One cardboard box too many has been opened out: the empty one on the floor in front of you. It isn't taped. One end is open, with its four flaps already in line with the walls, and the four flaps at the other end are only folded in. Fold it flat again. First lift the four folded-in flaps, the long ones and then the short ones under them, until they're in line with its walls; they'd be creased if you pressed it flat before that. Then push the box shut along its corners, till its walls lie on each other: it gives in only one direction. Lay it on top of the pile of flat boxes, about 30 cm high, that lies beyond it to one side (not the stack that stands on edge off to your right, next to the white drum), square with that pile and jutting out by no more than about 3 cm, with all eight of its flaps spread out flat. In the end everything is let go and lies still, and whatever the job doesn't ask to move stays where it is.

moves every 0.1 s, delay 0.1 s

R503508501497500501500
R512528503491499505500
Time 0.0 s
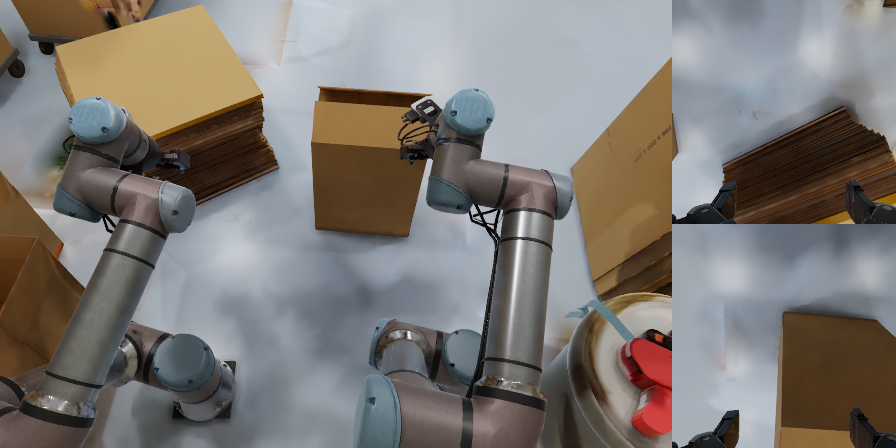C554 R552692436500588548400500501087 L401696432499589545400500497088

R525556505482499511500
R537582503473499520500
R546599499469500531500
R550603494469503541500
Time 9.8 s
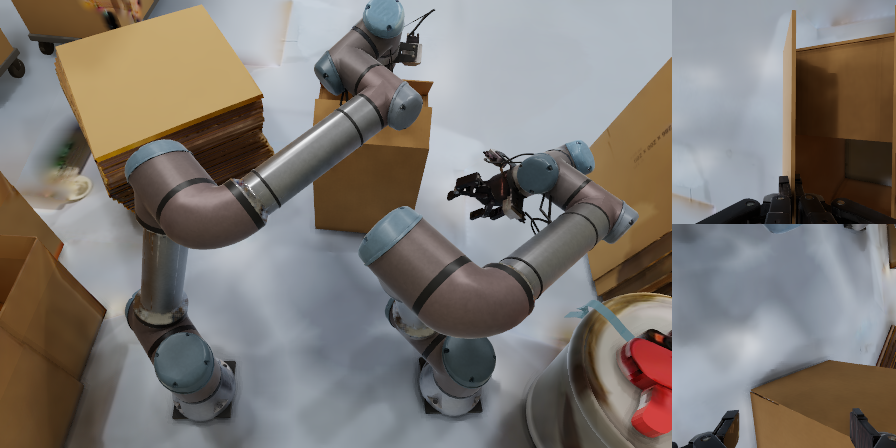C554 R576735434438576516426436519087 L523686496505587550491550414004

L499499502
hold
hold
hold
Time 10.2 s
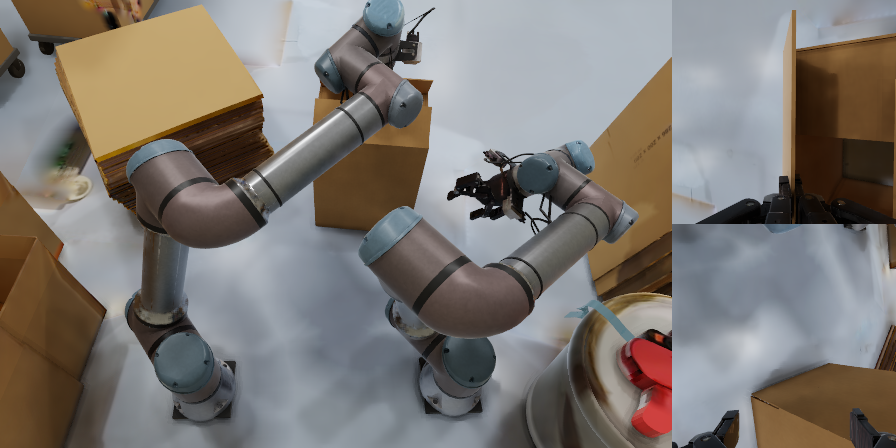C554 R576735434438576516426436519087 L523685497504587550491550414004

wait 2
L506479505501502500497
L512459511502503499497
L522452519507508498497
L530452524513512497497
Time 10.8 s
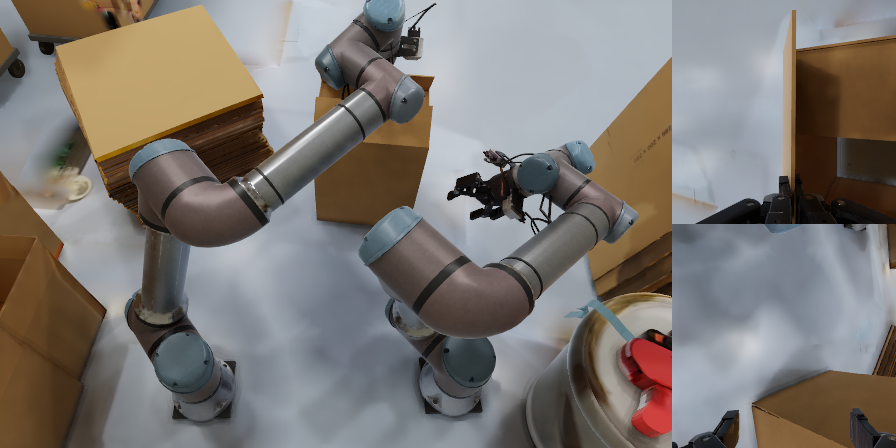C554 R576735434438576516426436519087 L524681498505586550490551414004

L531466524515514497497
L529478522516513496497
L527488519515513496497
L523495516513511497497
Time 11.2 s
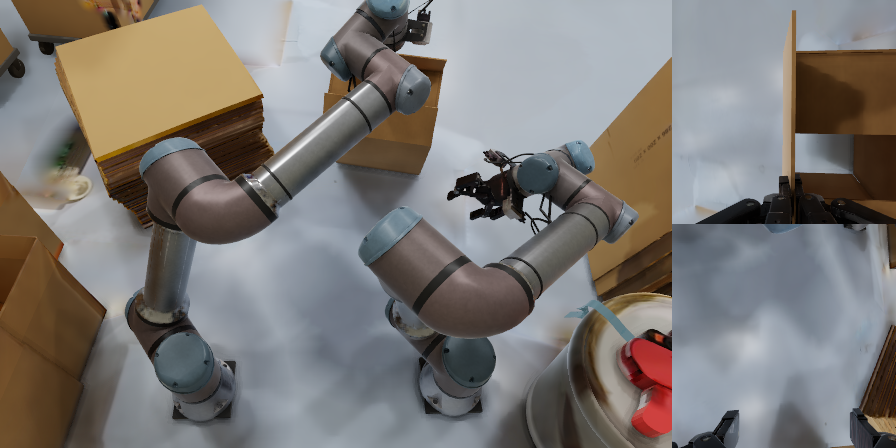C554 R576735434438576516426436519087 L531672504513580559484560422004

L521498514513510497497
L520499513513510496497
L520500514513510496497
L520501513512510496497
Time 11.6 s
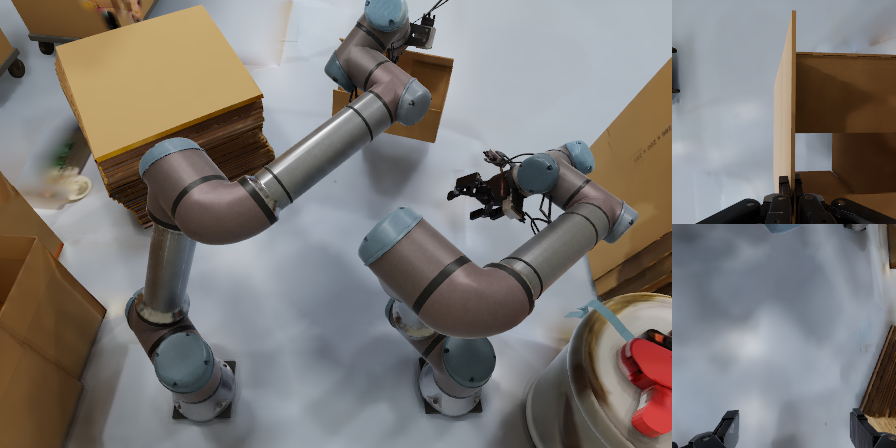C554 R576735434438576516426436519087 L536672508521573565479569430004

L519502514512509496497
L519503514511509495497
L518505516511509495497
L518506516511509495497
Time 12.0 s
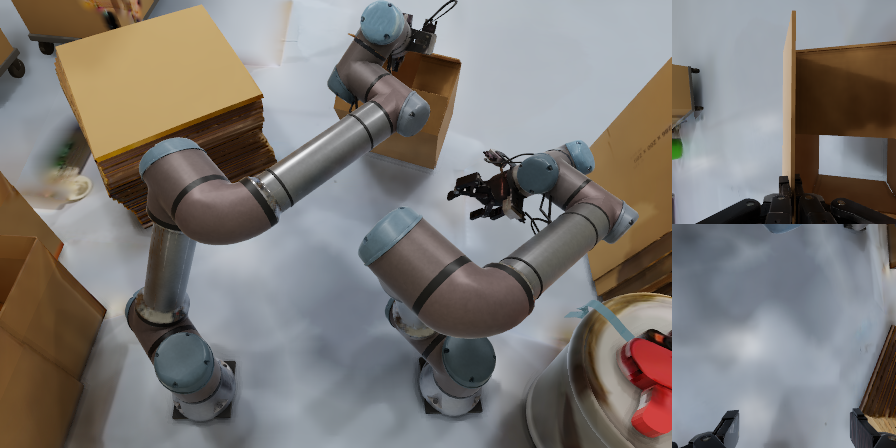C554 R576735434438576516426436519087 L541672512529565570476576439004

L515505513509508496497
L515506513509508496497
L515506513508508496497
L516507515509508496497
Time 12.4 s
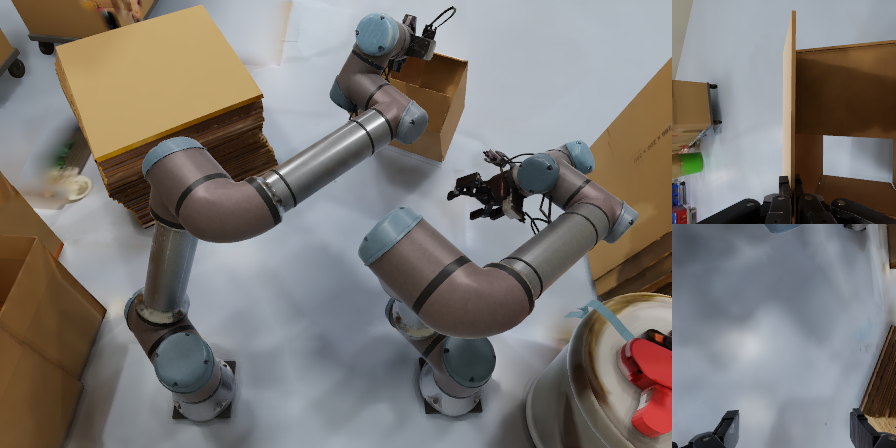C554 R576735434438576516426436519087 L545673515536558573475581448004

L516507516509508496497
L515506514508508496497
L515506515508508496497
L515506515508508495497
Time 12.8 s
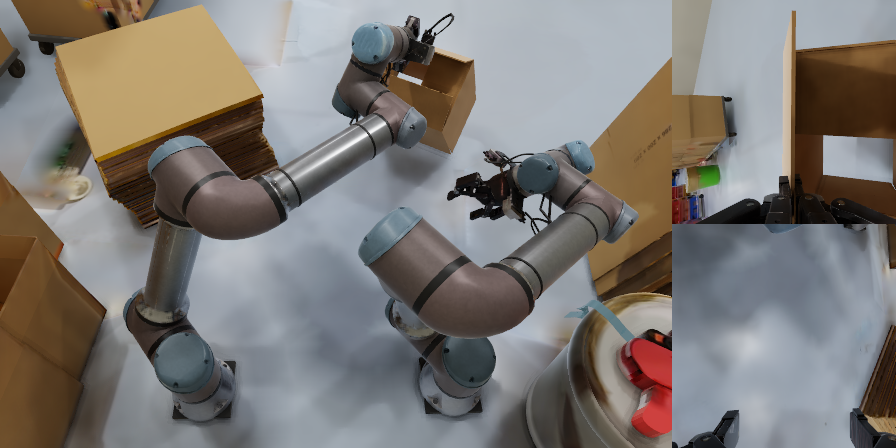C554 R576735434438576516426436519087 L549675519543551574475586455004

L515506515507508495497
L515506515507507495497
L514506514506507496497
L513504513506506496497
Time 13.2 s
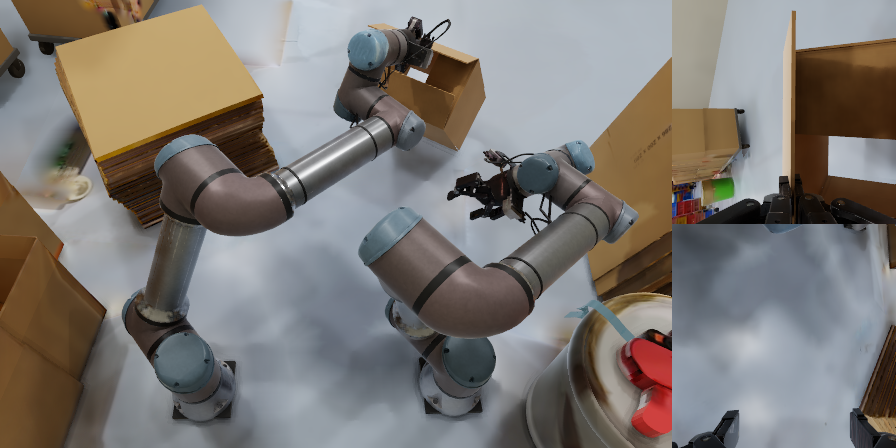C554 R576735434438576516426436519087 L552677522550545574475589462004

L510503510505505497497
L509503509504505497497
L508502508504504498497
L508502508503504498497
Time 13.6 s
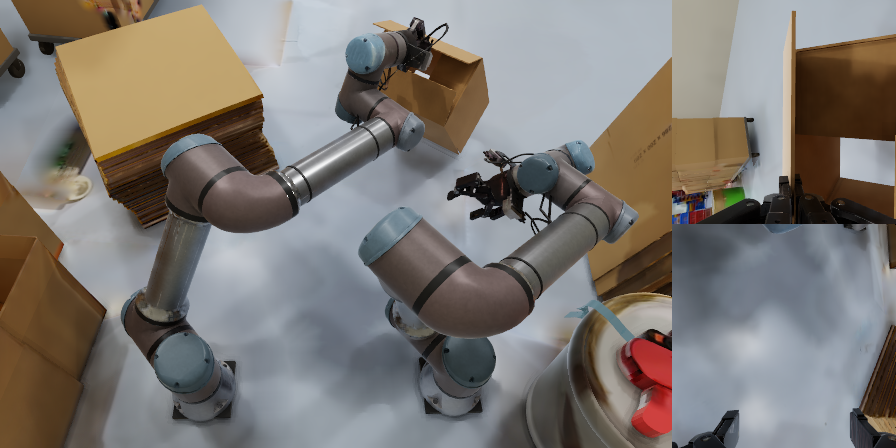C554 R576735434438576516426436519087 L555678525554541573476591467004

L508502508503504498497
L507502507503504498497
L507502507503503498497
L506501506503503498497
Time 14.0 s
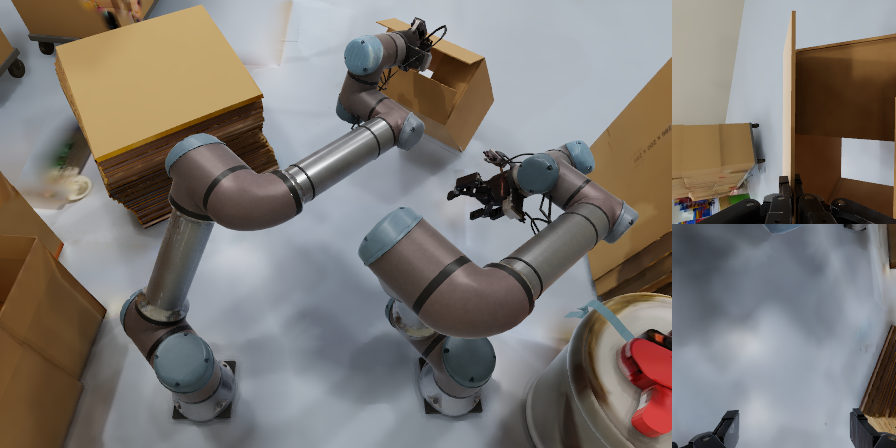C554 R576735434438576516426436519087 L557678527557538573477593470004

L505501506502503498497
L505501505502502498497
L505501504502502498497
L504501504502502498497
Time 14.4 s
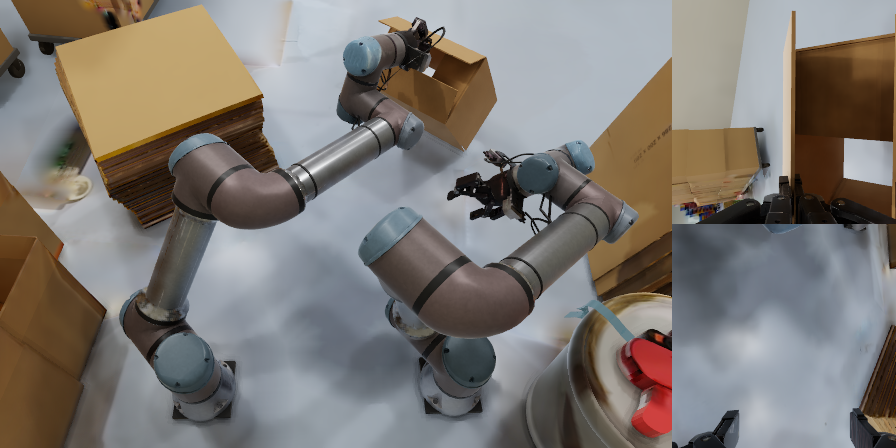C554 R576735434438576516426436519087 L558679529560536572477593472004

L504500503
L503500503
L503500503501502499497
L503500503
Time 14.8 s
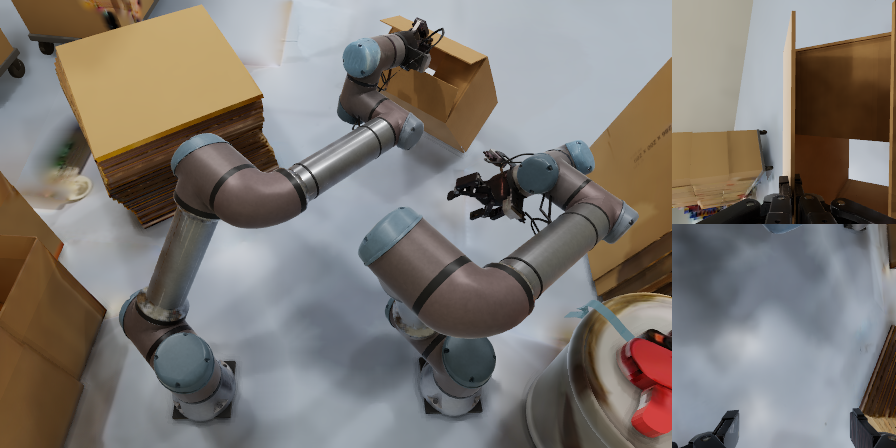C554 R576735434438576516426436519087 L559679529561534572478594474004

L503500503
L503500503501502499497
L503500503
L503501503502501499497
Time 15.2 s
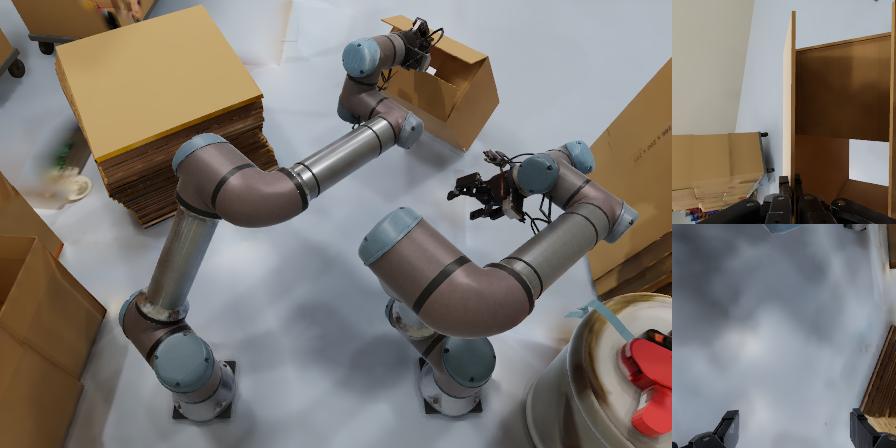C554 R576735434438576516426436519087 L559679530562533571478594475004

L503501503
L504501503502501499497
L503500502
L502500501
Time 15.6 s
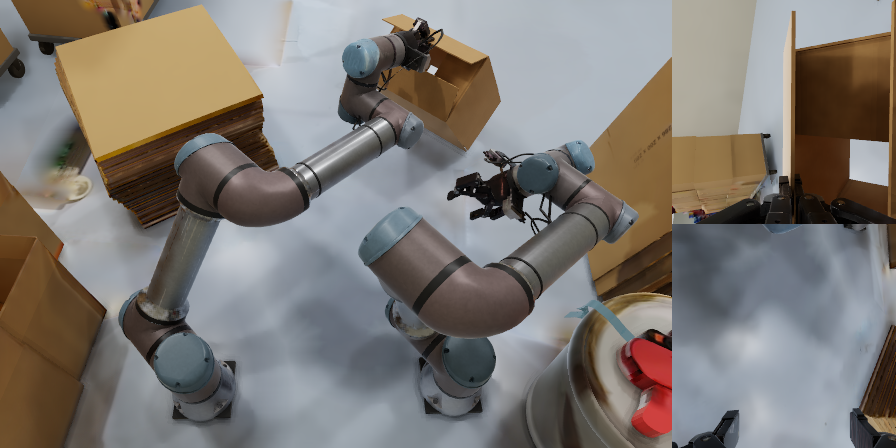C554 R576735434438576516426436519087 L560680531563532571479595476004

hold
hold
hold
hold
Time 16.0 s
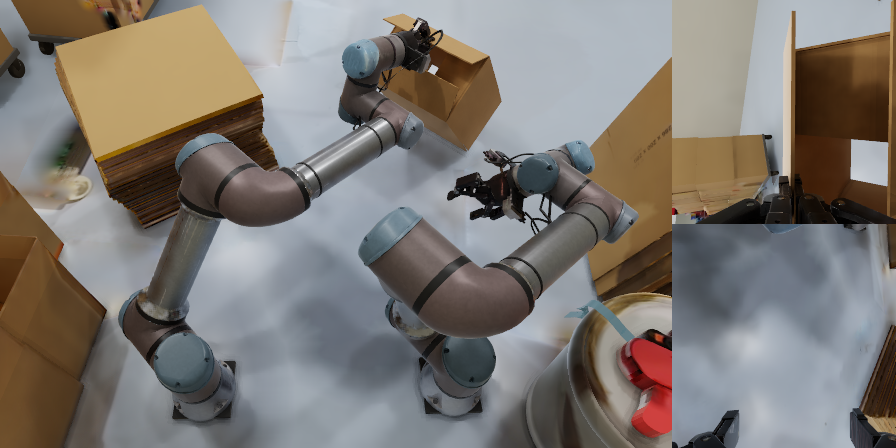C554 R576735434438576516426436519087 L560680531563531571479595477004

hold
hold
hold
hold
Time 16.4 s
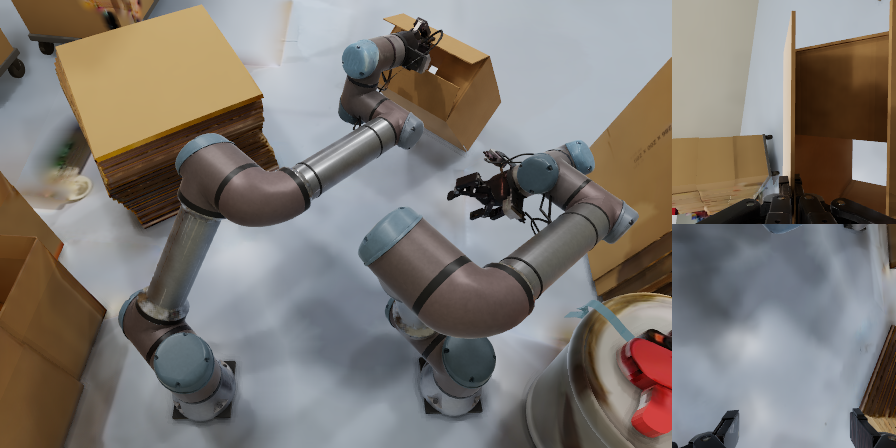C554 R576735434438576516426436519087 L561680531564531571479595477004

hold
R500500502500500500489 L498504497
R500500503500500500489 L495508493
R500501505500500500489 L492511490501500499497
R500501506 L490511487
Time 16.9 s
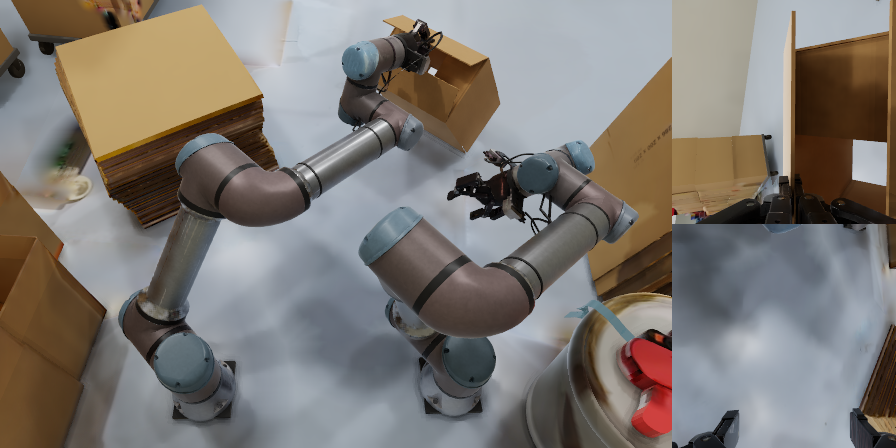C554 R576735434438576516426435519082 L560681531563531571479595477004

R500501507 L489512485
R500500507 L488511483501501498497
R500500507 L487508482
R500500507 L486506481502501498497
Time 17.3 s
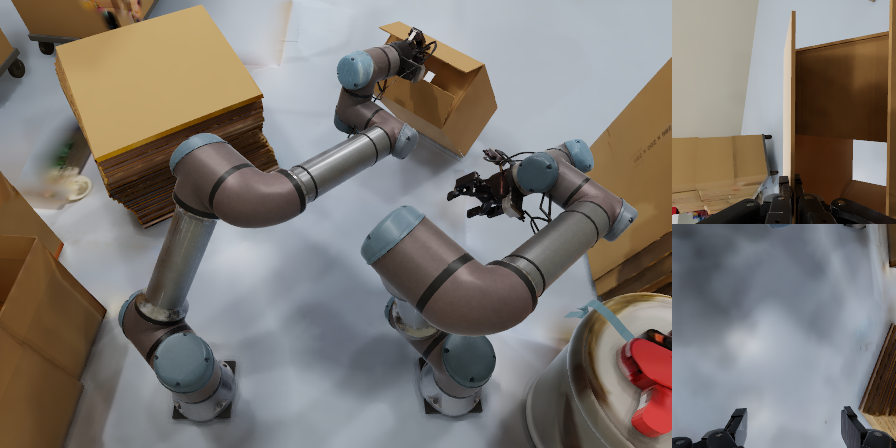C554 R576735436438576516426435519076 L557684528564530571480595478004

R500500506 L485505481
R500500506 L484504481
R500500505 L486503483502500498497
R500500506 L486503483
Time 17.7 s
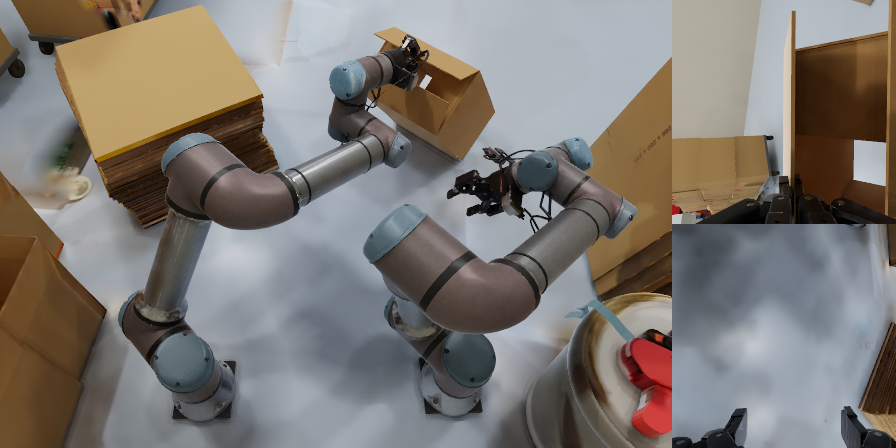C554 R576735437438576516426435519076 L554686524565529571481596479004

R501500506 L486504483
R501500507 L486505482502500498497
R501500507 L485505482
R500500507 L486505483
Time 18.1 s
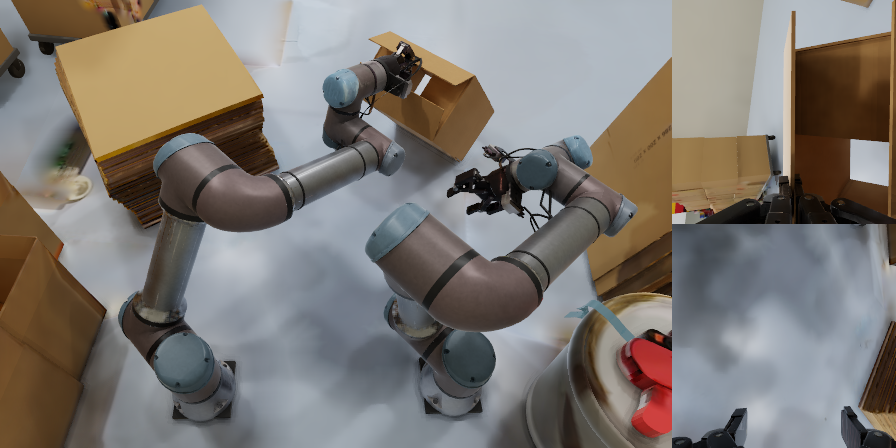C554 R576735438438576516426435519076 L550688520565527571482596480004

R500501507 L486505483
R500501507 L486505482502500499497
R500501507 L485506482
R500500508 L485506481
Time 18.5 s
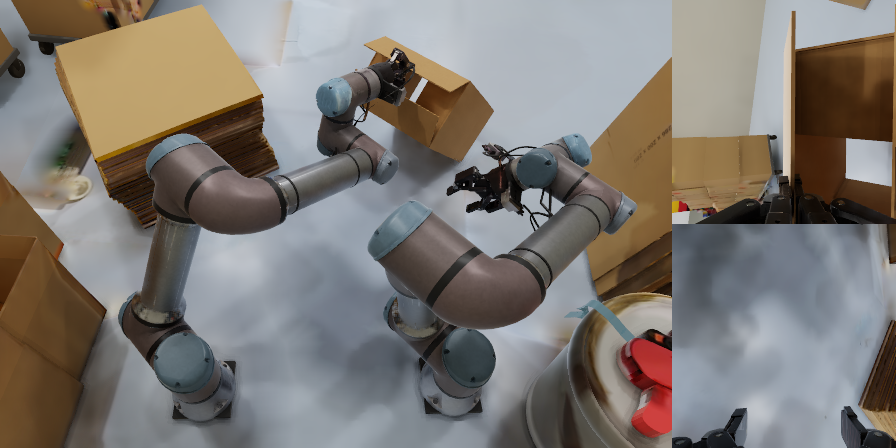C554 R576736440438576516426435519076 L547689516565525571483597481004

R500500507 L486506483502500498497
R500500507 L486506483
R500500507 L486507483
R500500507 L486507483
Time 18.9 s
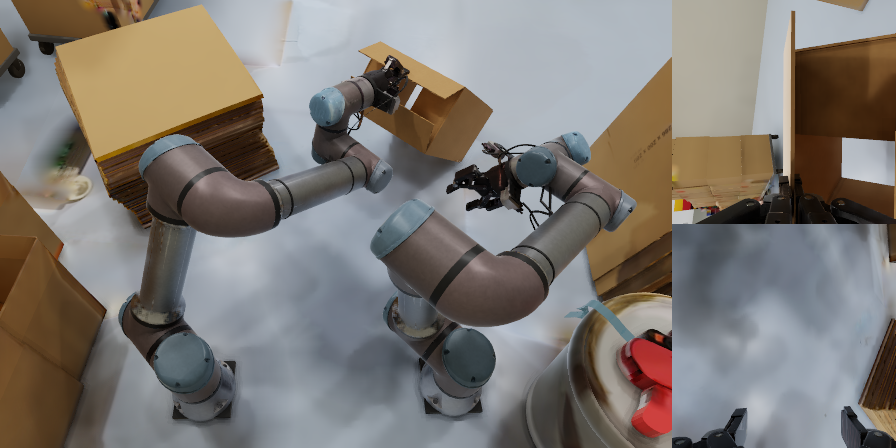C554 R576736441438576516426435519076 L543691512565524572484597483004

R500500508 L485508482501500498497
R500500507 L486508483
R500501507 L486508483502500498497
R501501507 L486508483
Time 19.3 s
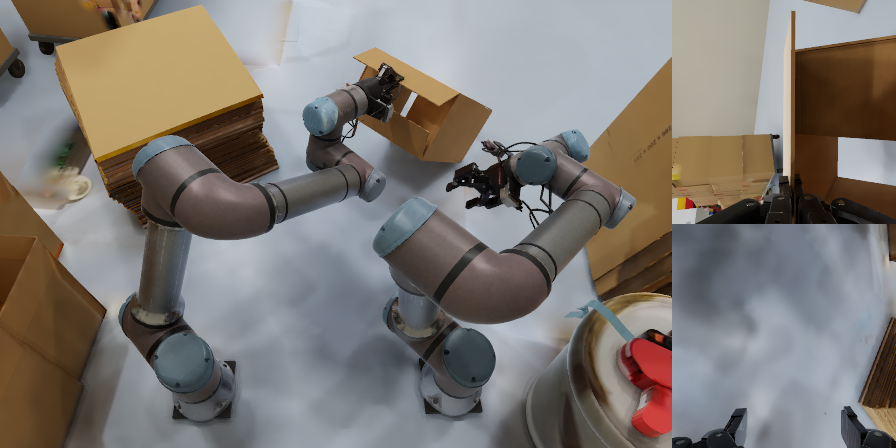C554 R576736443438576516426435519076 L540693508566522572485597483004

R501501507 L486508483
R501500507 L486508483502500499497
R500500507 L487508484
R500500507 L487509484
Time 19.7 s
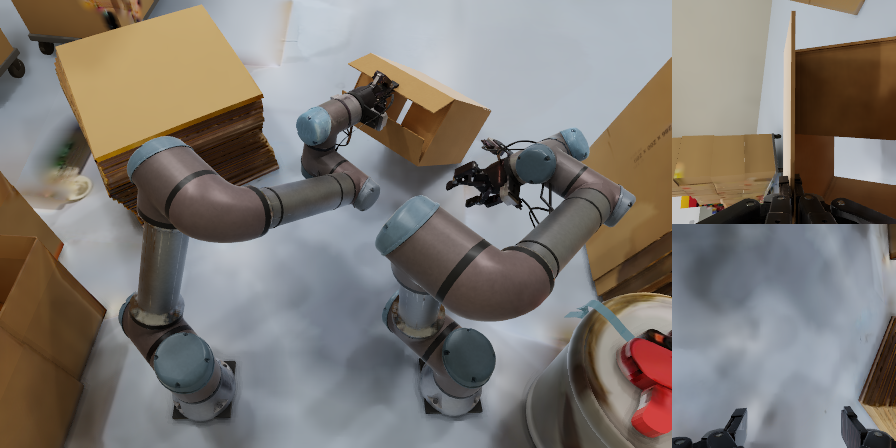C554 R577736445438576516426435519076 L536696504566521572486598485004

R500500507 L487509484502500498497
R500500507 L486510483
R500500508 L486511483
R500500507 L487510484
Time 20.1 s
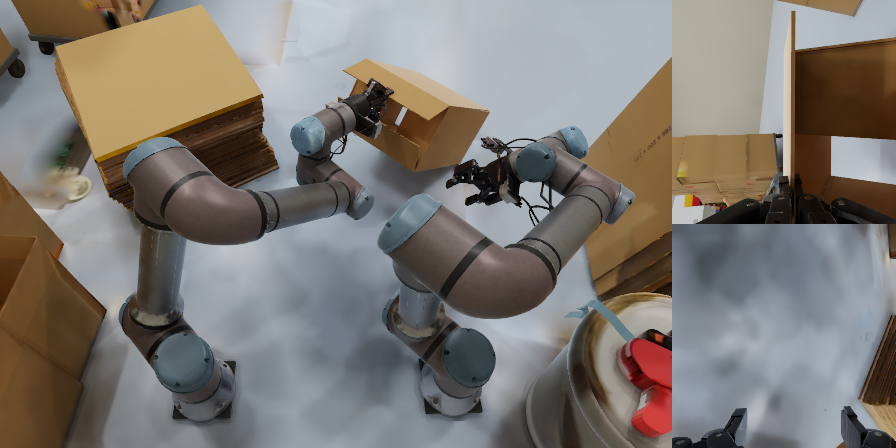C554 R577736446438576516426435519076 L533698501566519573487598486004

R500500507 L487510484501500499497
R500501507 L487511484502500498497
R500501507 L487511484
R500501508 L487511484
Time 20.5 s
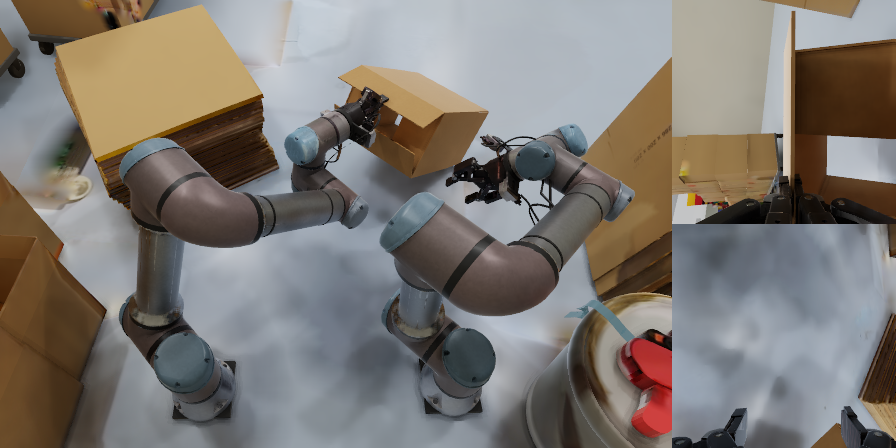C554 R577736448438576516426435519076 L530701497566518573488598487004

R500500507 L488510485
R500500507 L488511485501500499497
R500500507 L488512485502500499497
R500500507 L487513485
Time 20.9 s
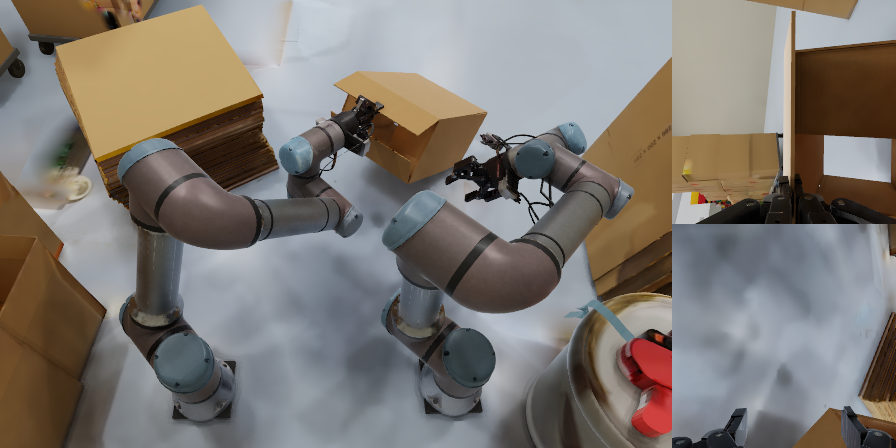C554 R577736449438576516426435519076 L527704494566516573489599488004

R500500508 L487513485502500498497
R500500507 L488513486
R500500507 L488513486
R500501507 L488513486501500498497
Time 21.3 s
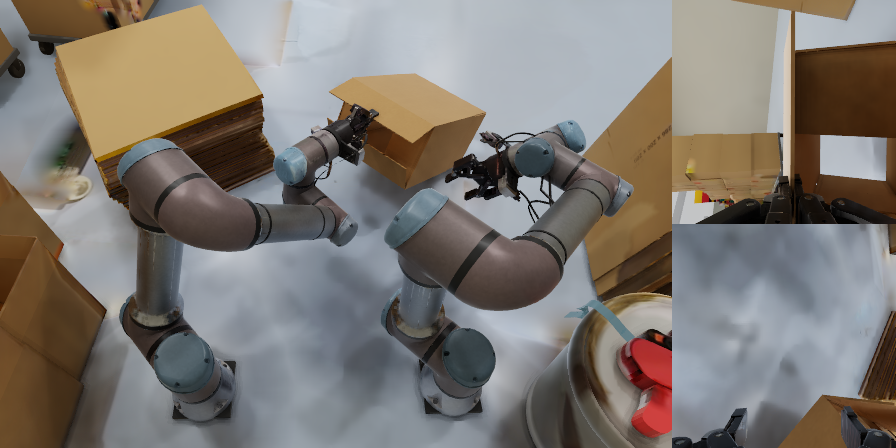C554 R577736451438576516426436519076 L524707490566514573490599489004

R500501507 L488514485
R500501508 L488515485501500499497
R500500507 L489514486501500499497
R500500507 L489515486
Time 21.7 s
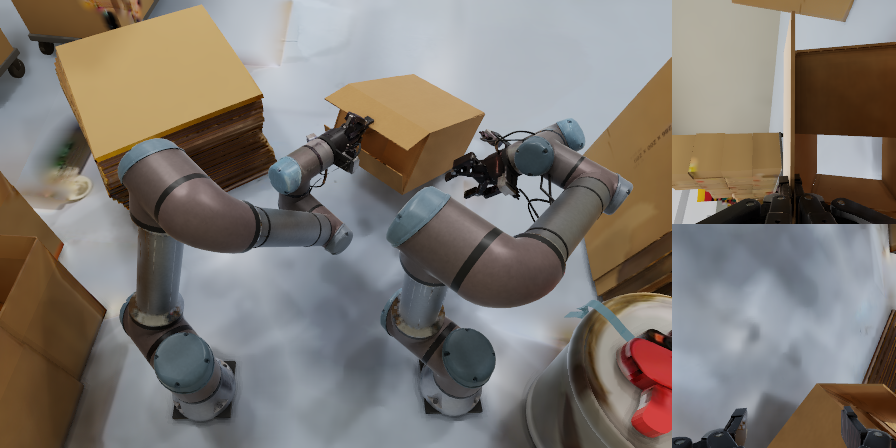C554 R577737452438576516426436519076 L521710487567513574492599490004

R500500507 L489516487502500499497
R500500507 L489517487
R501500508 L489518486502500499497
R500500507 L490516487
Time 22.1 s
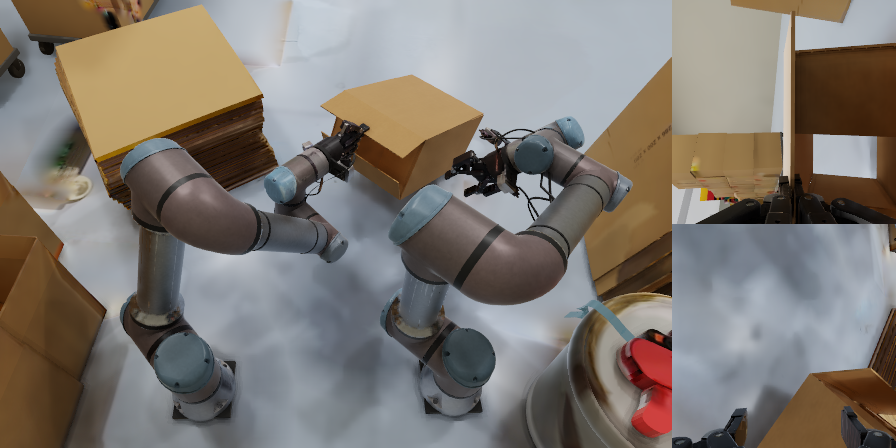C554 R577737454438576516426436519076 L518714484567511574492599492004

R500501507 L490517487501500499497
R500501507 L490517487501500499497
R500501507 L490517487501500498497
R500500508 L489518487
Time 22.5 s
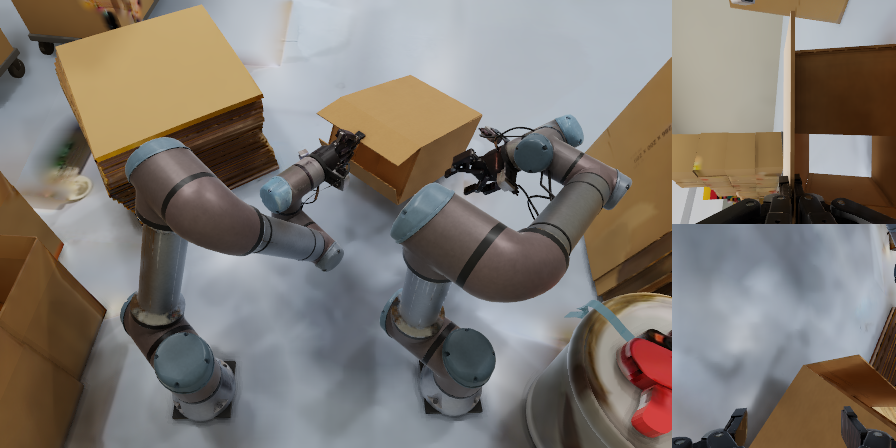C554 R577737455438576516426436519076 L516718481567510574493600493004

R500500507 L490516488501500499497
R500500507 L490517488501500499497
R500500507 L490518488502500499497
R500500507 L490519488
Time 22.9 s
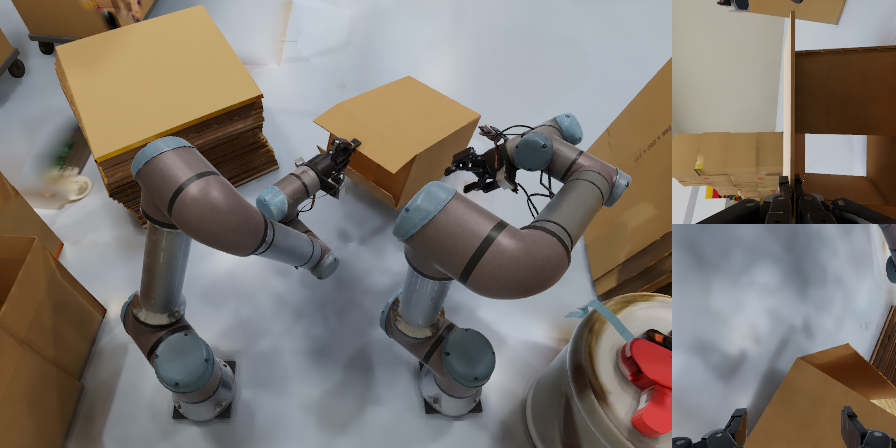C554 R577737457438576516426436519076 L513722478567508574495600494004

R500500508 L490519488502500499497
R500500507 L491518489
R500501507 L491518489501500499497
R500501507 L491518489501500499497
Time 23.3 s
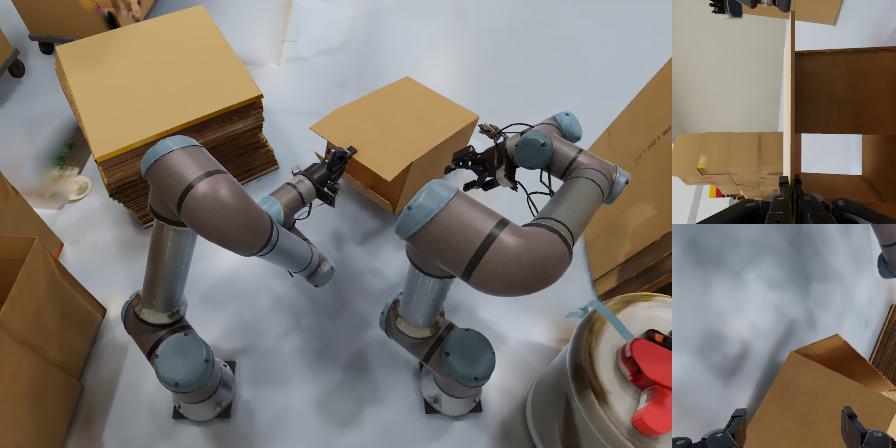C554 R577737459438576516426436519076 L510726476567506574496600495004

R500501507 L491519489501501498497
R500500508 L491520489
R500500507 L492518489501501499497
R500500507 L492519489501500499497
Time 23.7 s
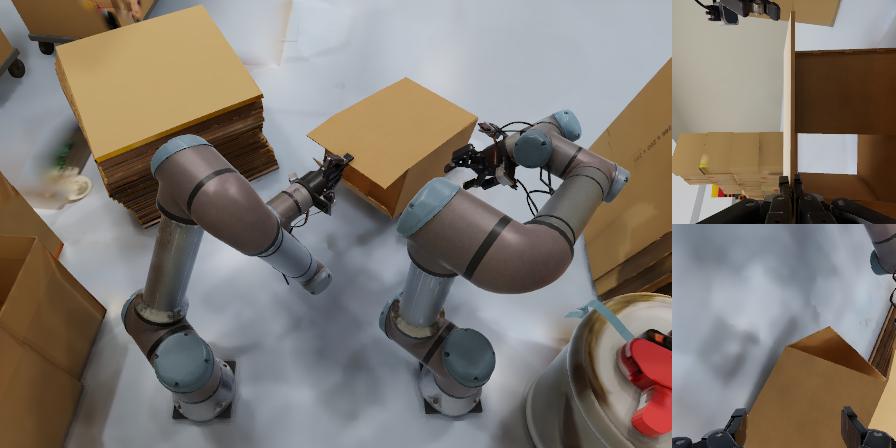C554 R578737460438576516426436519076 L508731473567505574497600496004

R500500506 L491519490
R500500506 L491519490501500499497
R500500506 L491520489
R500500506 L491520489502500499497
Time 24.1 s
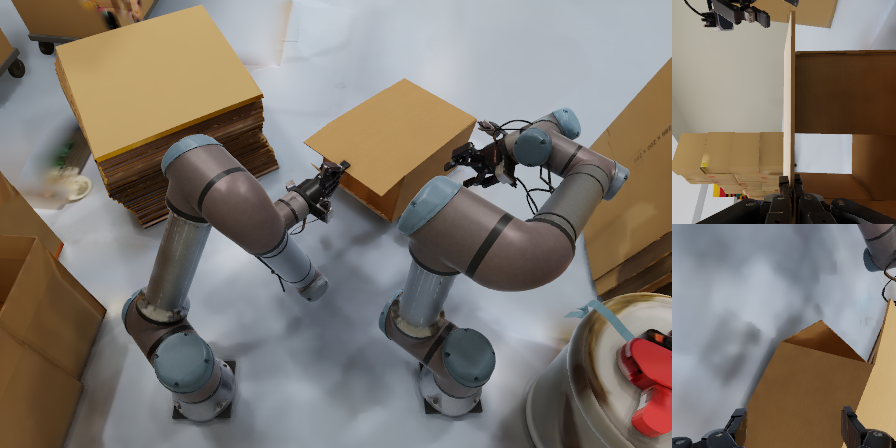C554 R578737462438576516426436519076 L506735471567504574498600497004

R500501506 L491521489
R500501505 L493517491
R500501506 L493518492501500499497
R500500508 L494518492501500499497
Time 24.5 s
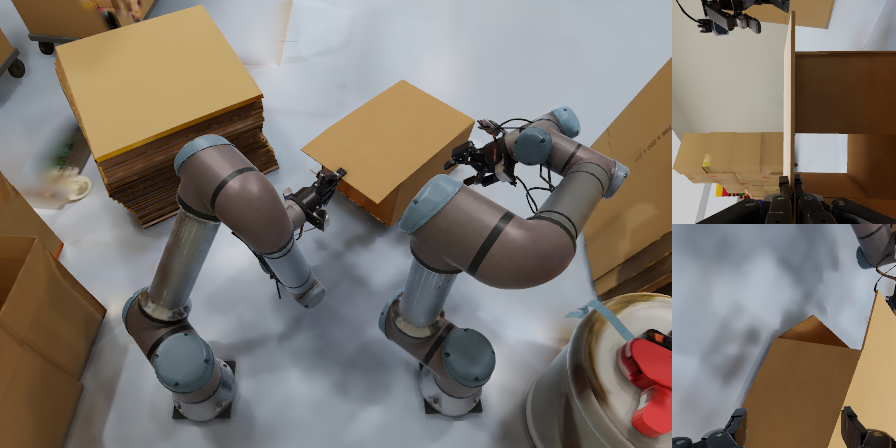C554 R578738463438576516426436519076 L504740468567502574498600499004

R500500509 L494520492502500498497
R500500508 L495516494
R500501510 L497512495
R500501512 L498507497
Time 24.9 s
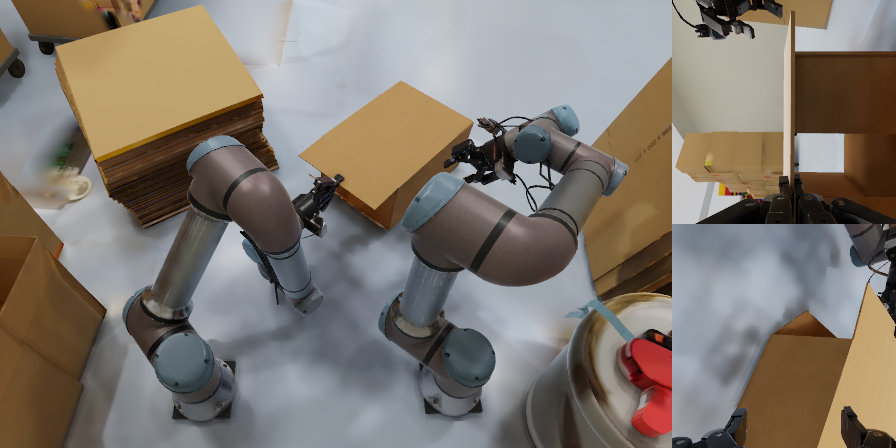C554 R578738464438576516426436519076 L503744467567500574500600500004

R497502515 L499504498500500500528
R493502517 L500502499500500500528
R490502517 L500501499500500500528
R489502517 L496501495500500500528
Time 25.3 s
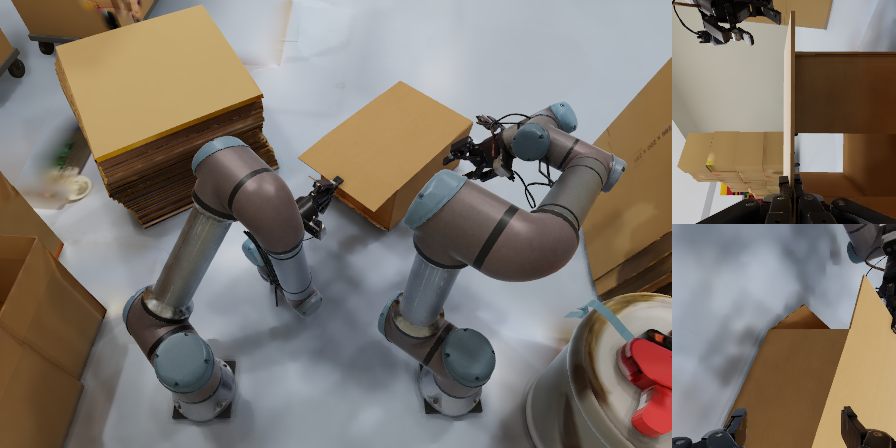C554 R578738468438576516426436519076 L502745466567499574500600500006

R488502516 L492500491500500500523
R488502515 L489500487500500500506
R489502514 L487500485
R489502514 L486500484499500501500
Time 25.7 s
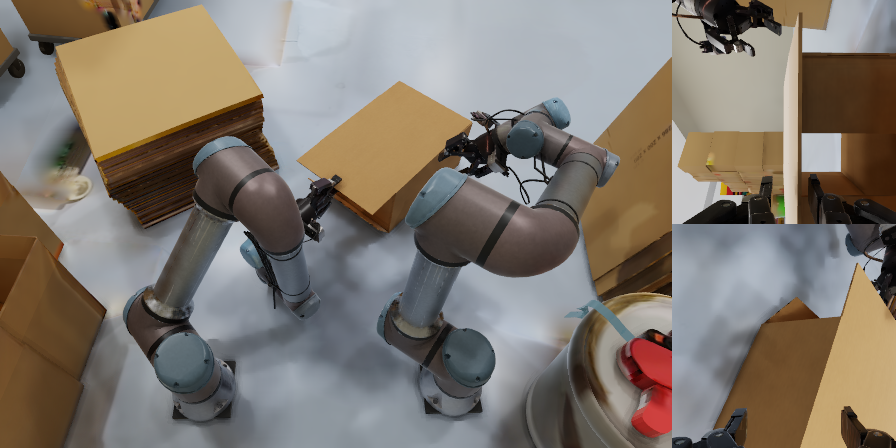C554 R575739471438576516426436519076 L501745464567500574500600500032

R490502514 L485500483
R490502513 L484499482
R490502513 L484500482
R491501511 L486499485499500501500
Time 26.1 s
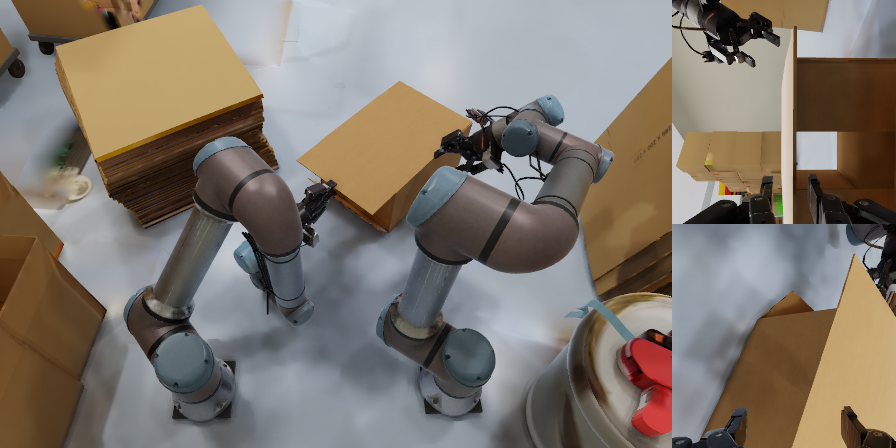C554 R573739474438576516426436519076 L497746460567501574499600500031

R492501510 L490505490497500502470
R493501509 L495511494496500503470
R493501509 L498517498494500505470
R494501509 L500521500494500505490
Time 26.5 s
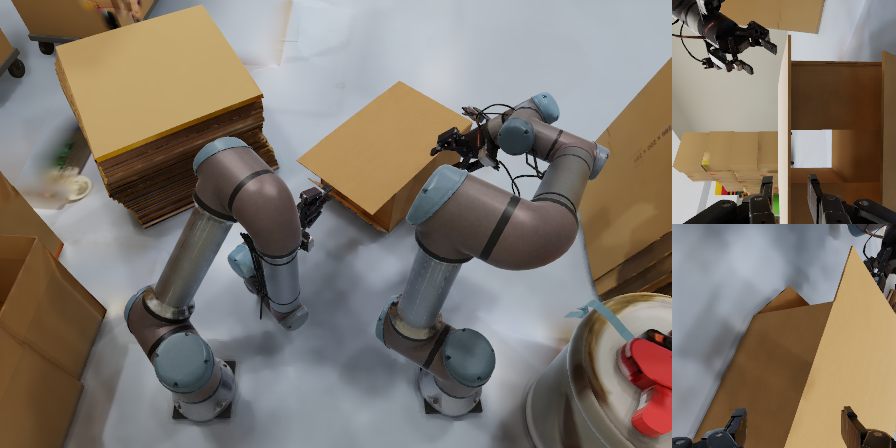C554 R571740477438576516426436519076 L494747457567503574498600498028

R494501509 L501523501493500506476
R494501508 L502523502493500506492
R494501508 L502523502493500506500
R495501506 L501519502494500505500
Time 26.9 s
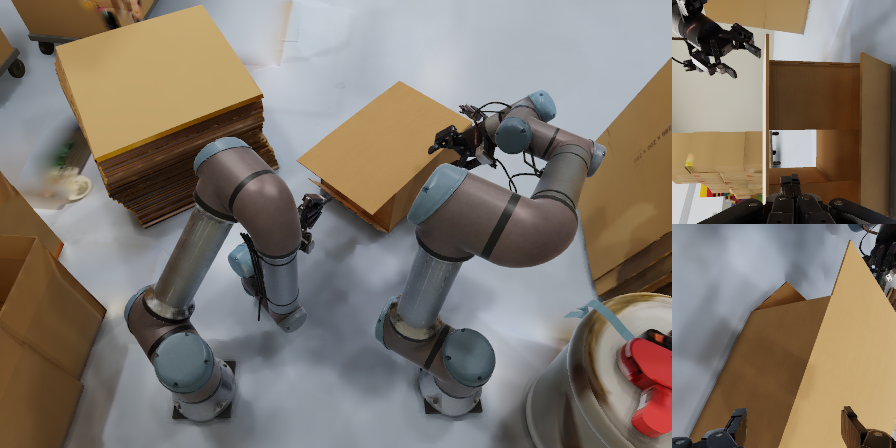C554 R569740479438576516426436519076 L495752458567510574493599493001

R495501506 L501517502495500504500
R495500506 L501516502495500504500
R495500505 L500516502496500504500
R496500505 L500515501496500504500
